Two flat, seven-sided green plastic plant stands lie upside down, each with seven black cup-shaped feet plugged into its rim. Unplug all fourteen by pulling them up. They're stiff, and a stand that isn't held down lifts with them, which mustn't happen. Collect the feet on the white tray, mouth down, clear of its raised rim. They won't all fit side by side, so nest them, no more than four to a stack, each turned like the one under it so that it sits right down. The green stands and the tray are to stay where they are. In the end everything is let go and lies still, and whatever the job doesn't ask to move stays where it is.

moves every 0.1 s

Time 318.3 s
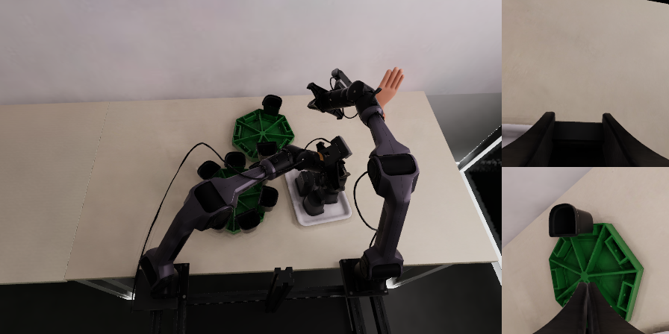C560 R551701428452574548572564473000 L573707366577561517522499402039

L499506500501499498490
L499515501501499498490
L499523502502499498490
L499527502
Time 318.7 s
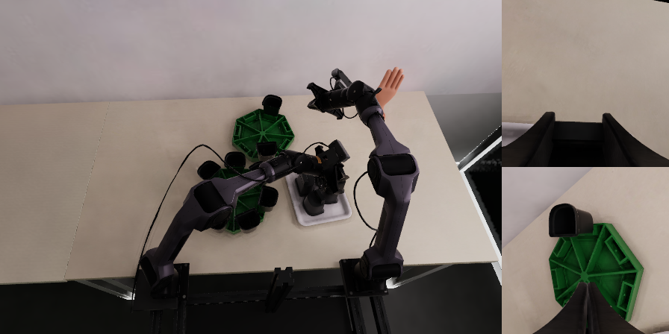C560 R551701428452574548572564473000 L573712365579559517522498403039

L499529503
L499523503
L499522503
L498521502
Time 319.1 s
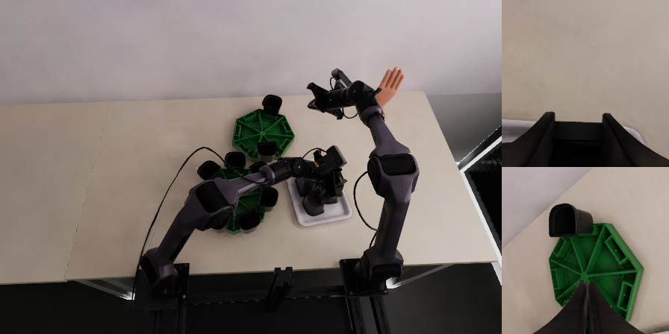C560 R551701428452574548572564473000 L573718365580558518522499403039

L498520503
L498519503
L498518503
L497517502
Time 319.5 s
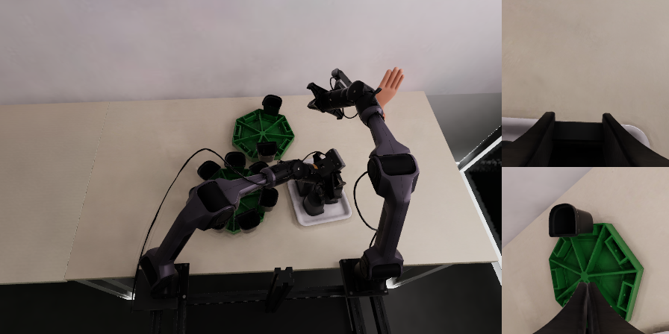C560 R551701428452574548572564473000 L573722365580558518522499403039

L497514502
L497514502
L497515503
L497514503
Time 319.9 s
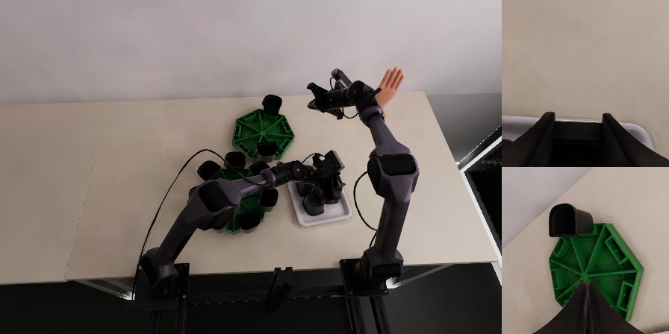C560 R551701428452574548572564473000 L573724365580557518522499403039

L497512502
L497510502
L497508503
L497508502
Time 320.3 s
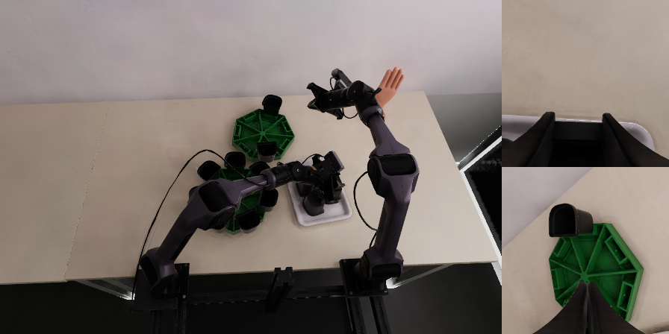C560 R551701428452574548572564473000 L573724365580557518522499403039

L497508502
L497507502
L498505502
L498502502
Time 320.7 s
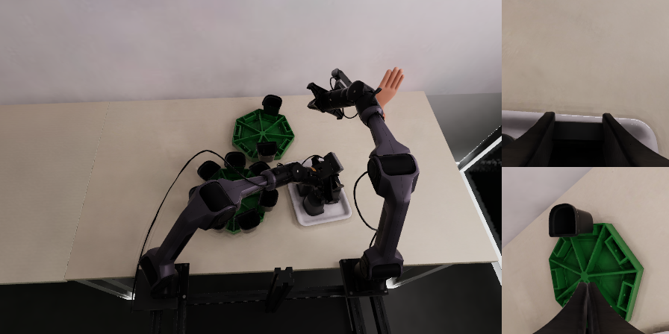C560 R551701428452574548572564473000 L573726365579558518523499403039

hold
hold
hold
L500500500500500500518
L500500500500500500518
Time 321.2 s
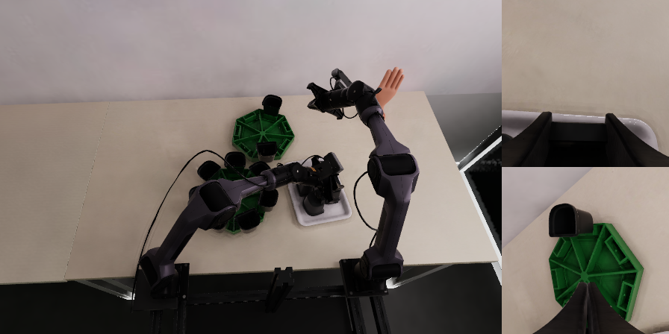C560 R551701428452574548572564473000 L573726365579558518523499403050

L497493499500500500512
L494487498
R495503502500499500500 L489473497
R490505503500498500500 L486462497
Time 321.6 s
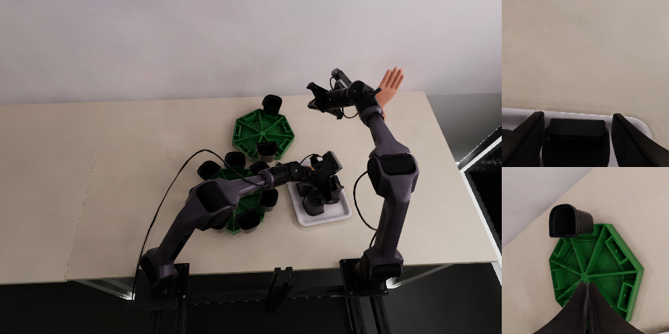C560 R550702428452574548572564473000 L571722365579558519524499403056

R490505503 L487466497
R483508505500496499500 L481470502499498502500
R477511507500495499500 L474474506498496504500
R474512507500495499500 L470476509498495505500
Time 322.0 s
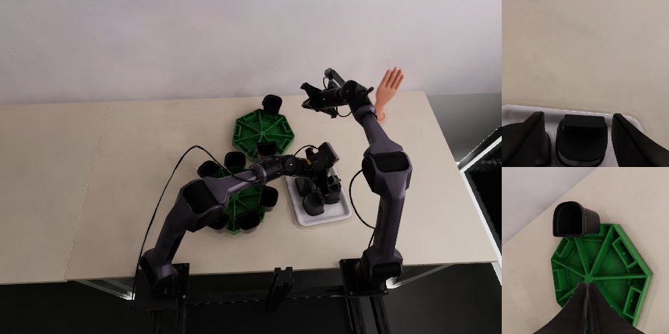C560 R545704430451573547573564477000 L565712366578560520526499403056

R471515504499494500500 L467483517498493506540
R469516504499494500500 L466491522497490507540
R469516504499494500500 L465498525497489508530
R469516502500494500500 L464502527497487509510
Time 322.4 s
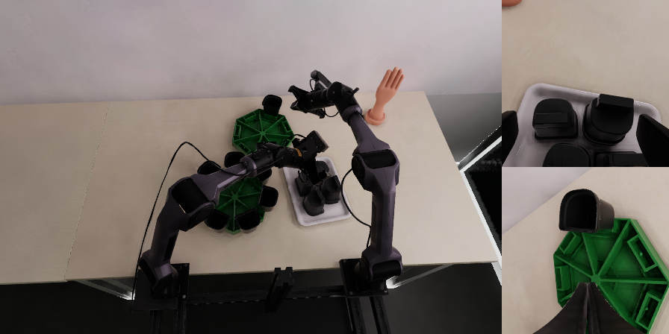C560 R536709433449574544575564481000 L554709374571565527537499407098

R470516501499494500500 L464504528498487508500
R472515501500494500500 L466504527498487508500
R472515501500495500500 L465505528498486507500
R471515499500494500500 L465506528498485507500
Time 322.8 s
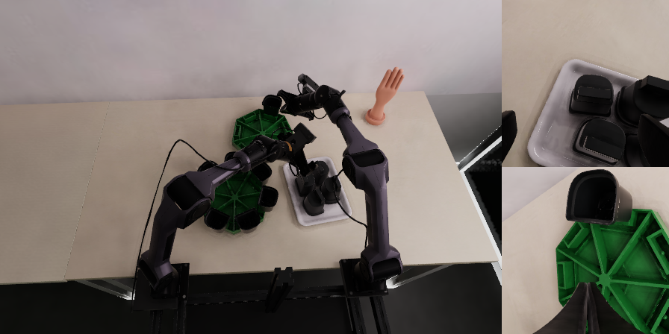C560 R527715433446574541576563486000 L543712383560572535550500414099

R473513499500495500500 L468504526498486506500
R474513498500495500500 L467507526497485505500
R474514498500495500500 L466509527496484505500
R479512498500496500500 L471507523497486504500
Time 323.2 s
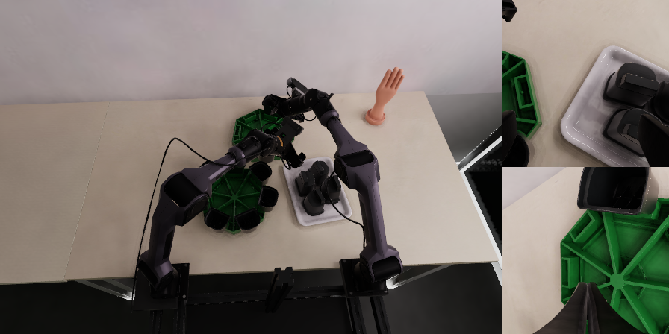C560 R518720433444574538577563490000 L533715391550577541564499423099

R480511497500496500500 L471512522495485505500
R482510497500496500500 L472516521494484504500
R487506498 L478514516495487503500
R491504498 L478511515496488503500
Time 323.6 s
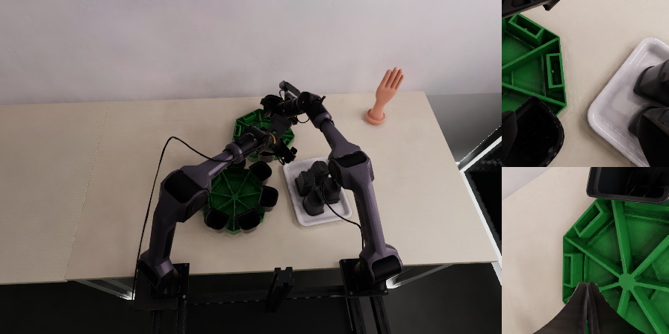C560 R513723433443574537577563493000 L525720396540581543575497434099

R493503497 L480508514497489503500
R494502497 L481506513497489502500
R495502498 L482505512497490502500
R497502499 L488503509498493502500
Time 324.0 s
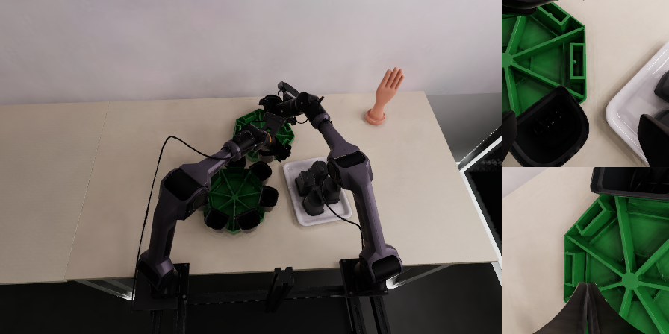C560 R512723433443574536577563493000 L519722399534584543582496443099

R497502499 L490500508500495502500
R497502499 L490499507501496502500
R497501499 L490498508501496502500
R497500499500499500500 L489499508501495502500
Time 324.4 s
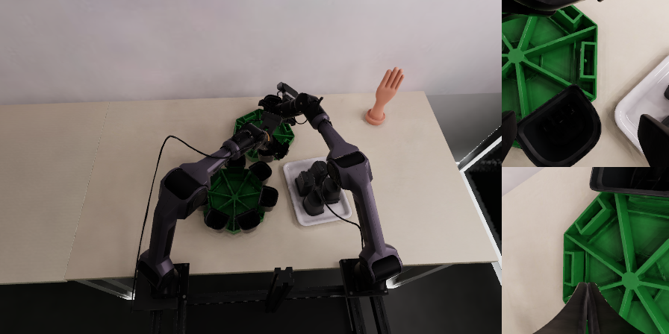C560 R511724432443574536577563493000 L517723401531584544584497447099

R498500499 L489499507500495502500
R498500499 L489498507500495502500
L491498506500496502500
L494497505
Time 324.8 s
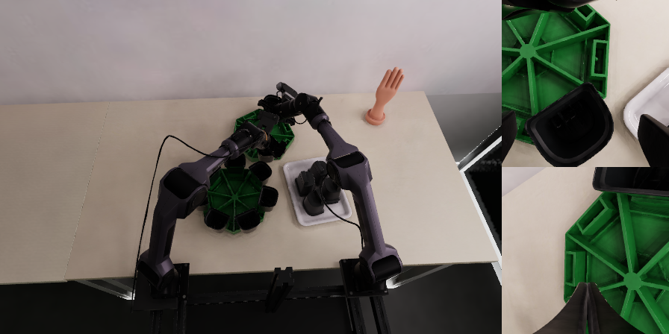C560 R511724432443574536577563494000 L514723402528585545587497450099

L497497505
L498498504
L498498504
L498498504
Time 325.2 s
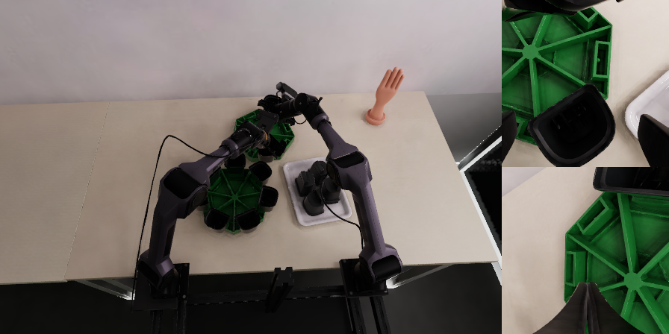C560 R511724433443574536577563494000 L514723402528585545587498451099

L498498503
L499499502
hold
hold
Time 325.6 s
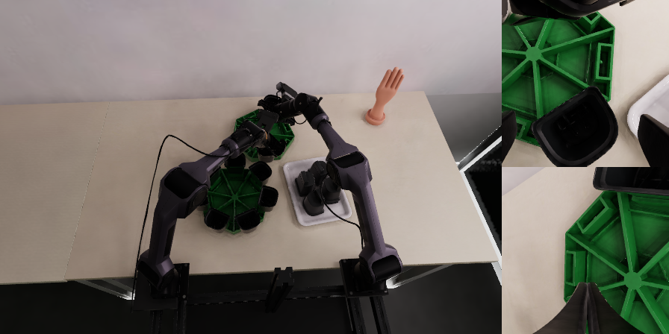C560 R511724432443574536577563494000 L514722403527585546587499451099

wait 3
R500506501 L499505500
R500512501 L499511501
R500525501 L499520501
R500534501 L499528501
R499538502 L500529500
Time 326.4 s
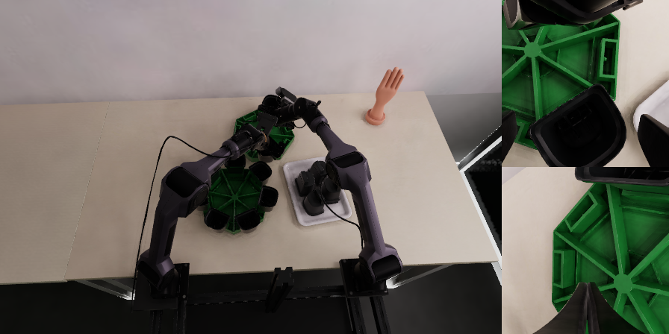C560 R511731432443575535578562494000 L513728403527585546587499451099

R499536502 L500526500
R499529502 L501519500
R499523502 L501514500
R500518502 L501509499
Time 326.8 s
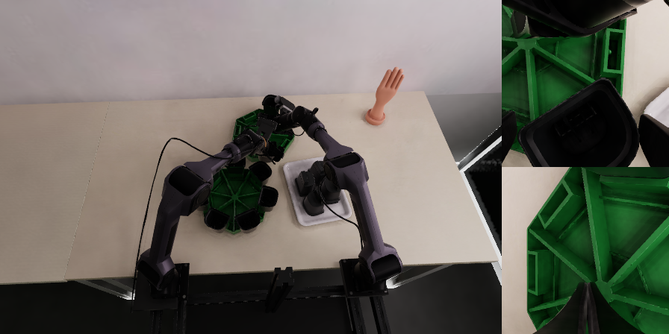C560 R511741432443575535578562494000 L513734403526585546587499452099

R500515502 L500506499
R500515502 L500504499
R499517502 L500503499
R500520500499500500500 L500503499
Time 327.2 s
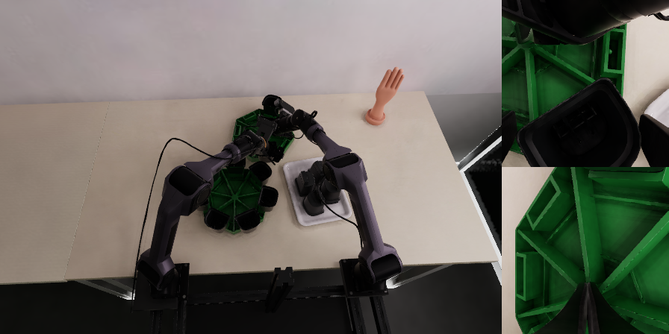C560 R511745433443574535578563495000 L513734403527585546587499452099

R501522499 L500503499
R503520495496500498500 L500503499501501500490
R506517491495500496500 L500502499501500500490
R506518491494500496500 L500500499501500500469
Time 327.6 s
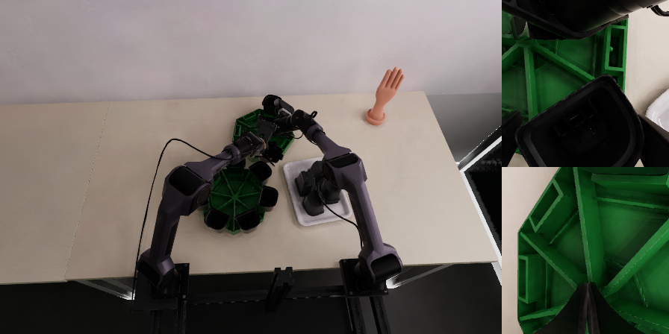C560 R510745433442573536577564494000 L513735403527585546587499451084

R505518491495500497500 L501499500500500500473
R505517492495499497500 L501498500500500500486
R505518492495499497500 L501498500500500500487
R505517492495499497500 L501498500500500500487
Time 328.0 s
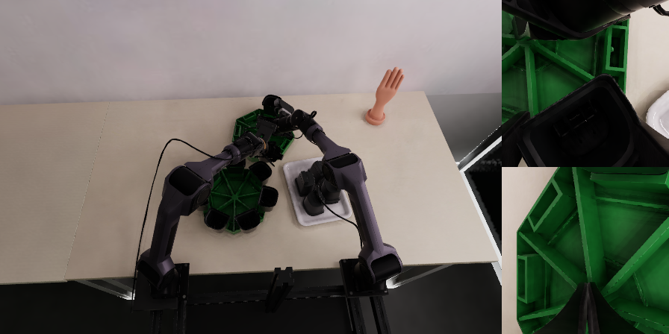C560 R510745433443574536577563494000 L513735403526585546587499451077

R504517492496499498500
R504517492496499498500
R505530489494498497500
R507544486492498496500
R509554483491497495500
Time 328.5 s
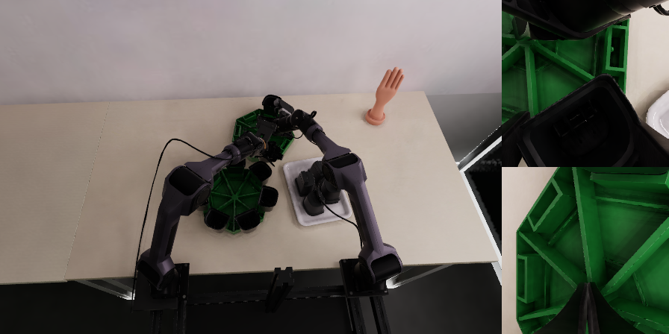C560 R510745433443574536578563495000 L513735403526585546587499451077

R509552483491497495500 L500493501501500499490
R509550484491498495500 L501487501503500498490
R509550484491498495500 L502478502504501496490
R509550483491499495500 L502472502506501495490
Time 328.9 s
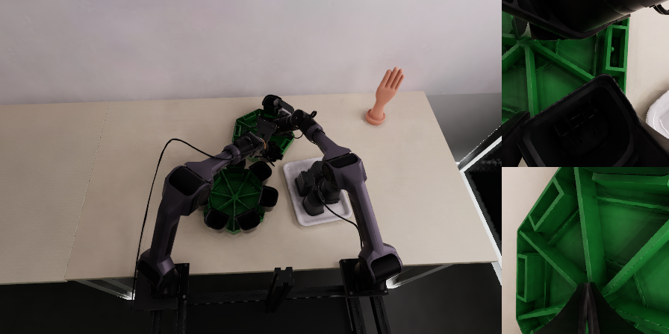C560 R510745433442573536578563496000 L513735403526585546587500451077

R509550484491499495500 L502466503507501494490
R509549485491499495500 L504467504507500494490
R510549485491499495500 L506464504507500494490
R510549485491499495500 L506463505507500493490
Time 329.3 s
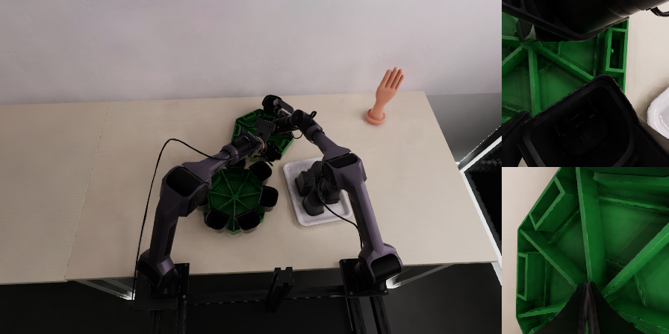C560 R510745433442573536577563496000 L512733403527584547587500451077

R510550484491499495500 L507462505507500492490
R510549484491499495500 L507462505508500492490
R510549485491499495500 L507472504506500494490
R510549485491499495500 L505484501504500496490
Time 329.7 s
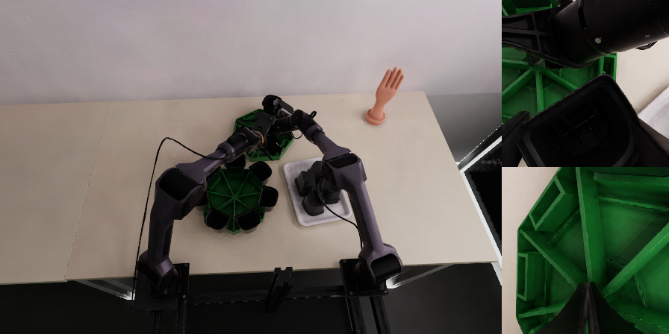C560 R510745433442573536577563496000 L513723404531579553587499451077

R510549485491499495500 L504487500503500497490
R510549485491499495500 L504489500503500497490
R510549484491499495500 L504492500502501497490
R510549484491499495500 L504495500502501498490
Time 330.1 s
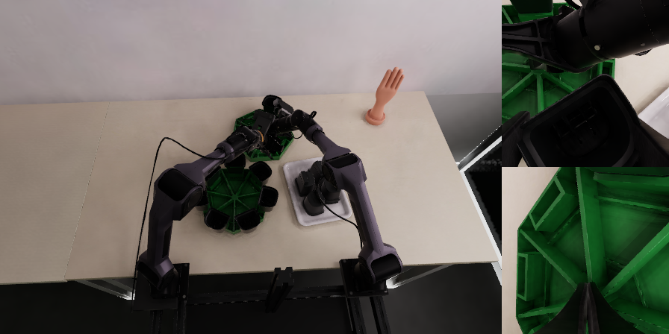C560 R510745433442573536577563496000 L513721405532578554587498451077

R510549485491499495500 L504496500
R510549485491499495500 L504496500
R510549485491499495500 L504496500
R510549485491499495500 L503497499
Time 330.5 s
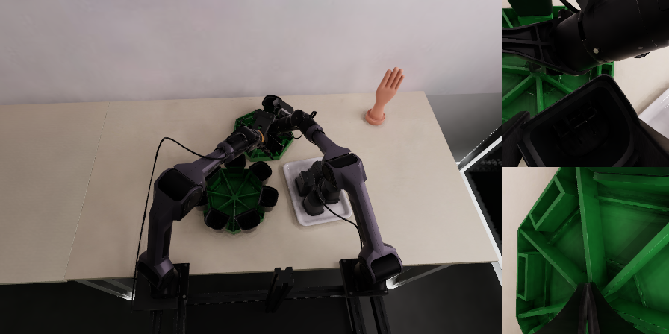C560 R510745433442573536577563496000 L513720405533577554587497451077

R510549484491499495500 L502498499
R510549484491499495500 L501500498
R510549485491499495500 L501502498
R510549485491499495500 L501502498
